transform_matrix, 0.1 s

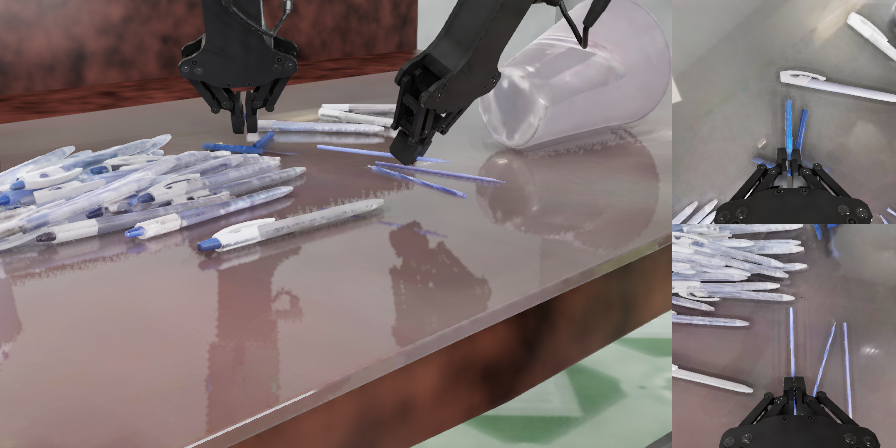R 289 93 29, 50 15 -86, 27 -96 -1, 1. L 475 96 22, 31 -27 -91, -64 -77 1, 4. Camera -132 496 160, 74 -60 -30, -63 -77 -1
right matrix: 0.827 0.266 0.496 0.289 0.222 -0.964 0.148 0.093 0.517 -0.013 -0.856 0.029; gripper: 0.001
left matrix: 0.707 -0.635 0.311 0.475 -0.574 -0.772 -0.273 0.096 0.413 0.014 -0.910 0.022; gripper: 0.004

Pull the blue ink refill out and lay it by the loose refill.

right matrix: 0.824 0.270 0.499 0.289 0.229 -0.963 0.143 0.092 0.519 -0.004 -0.855 0.019; gripper: 0.000
left matrix: 0.710 -0.633 0.308 0.475 -0.579 -0.774 -0.256 0.102 0.401 0.003 -0.916 0.019; gripper: 0.000
